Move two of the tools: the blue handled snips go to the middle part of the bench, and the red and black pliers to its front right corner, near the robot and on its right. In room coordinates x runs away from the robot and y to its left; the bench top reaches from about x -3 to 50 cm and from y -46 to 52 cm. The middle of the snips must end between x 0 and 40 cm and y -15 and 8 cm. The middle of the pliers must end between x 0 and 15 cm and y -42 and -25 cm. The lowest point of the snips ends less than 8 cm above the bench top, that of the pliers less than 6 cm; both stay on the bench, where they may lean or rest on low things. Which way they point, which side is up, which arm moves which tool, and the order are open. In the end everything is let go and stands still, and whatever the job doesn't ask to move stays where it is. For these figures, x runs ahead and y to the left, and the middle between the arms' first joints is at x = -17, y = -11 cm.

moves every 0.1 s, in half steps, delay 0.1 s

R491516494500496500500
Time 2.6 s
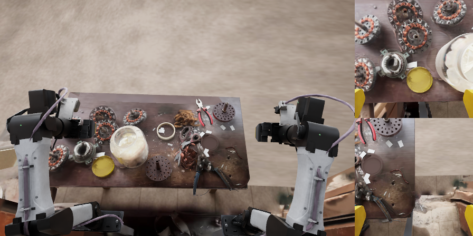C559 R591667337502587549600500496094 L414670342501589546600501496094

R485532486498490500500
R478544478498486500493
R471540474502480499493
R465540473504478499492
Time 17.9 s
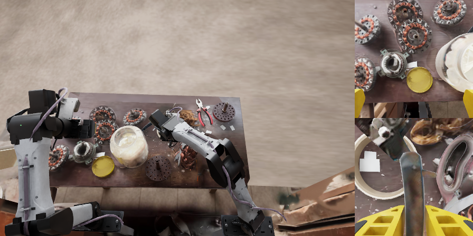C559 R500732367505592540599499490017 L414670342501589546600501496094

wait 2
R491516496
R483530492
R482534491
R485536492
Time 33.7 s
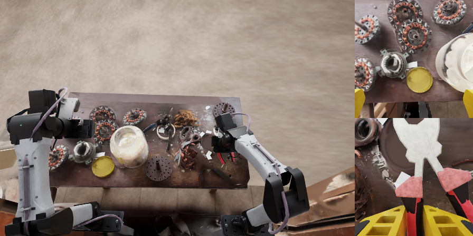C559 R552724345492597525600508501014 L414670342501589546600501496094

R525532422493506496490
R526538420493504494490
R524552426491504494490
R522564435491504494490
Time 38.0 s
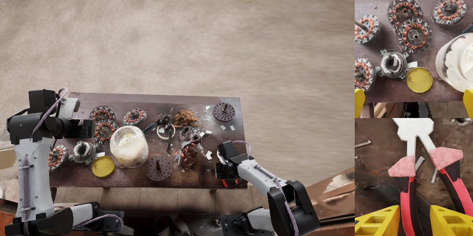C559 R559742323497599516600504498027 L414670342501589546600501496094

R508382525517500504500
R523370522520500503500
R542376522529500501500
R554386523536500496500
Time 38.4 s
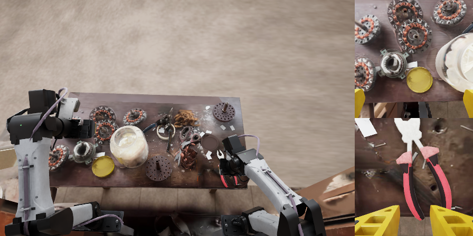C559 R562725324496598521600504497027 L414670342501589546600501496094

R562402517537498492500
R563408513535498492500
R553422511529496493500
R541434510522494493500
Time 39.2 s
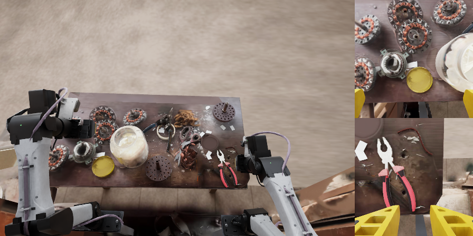C559 R574712325501593538600500497027 L414670342501589546600501496094

R504470507510498500500
R504470507510498500500
R503476505508498500500
R500486502
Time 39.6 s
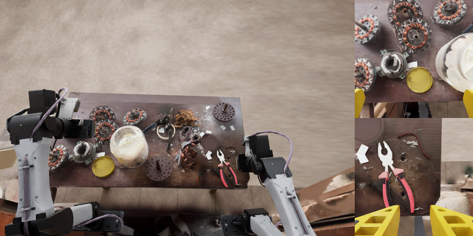C559 R574708326501591542600500497027 L414670342501589546600501496094

R500496500
hold
hold
hold
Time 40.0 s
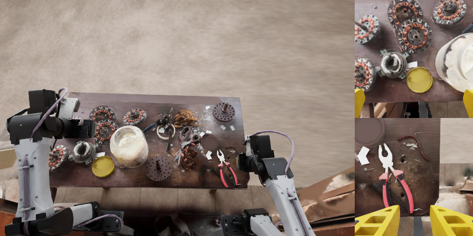C559 R575708326501591542600500497027 L414670342501589546600501496094

hold
hold
hold
hold
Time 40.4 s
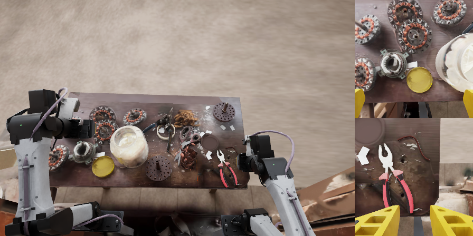C559 R575708326501591542600500497027 L414670342501589546600501496094

hold
hold
hold
hold
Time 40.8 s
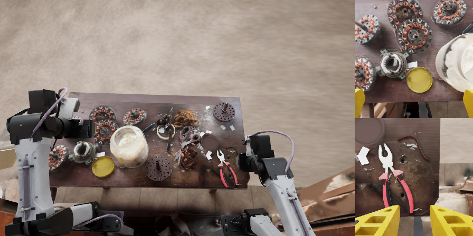C559 R575708326501591542600500497027 L414670342501589546600501496094

hold
hold
hold
hold
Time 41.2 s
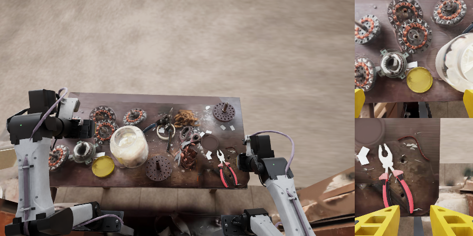C559 R575708326501591542600500497027 L414670342501589546600501496094

done
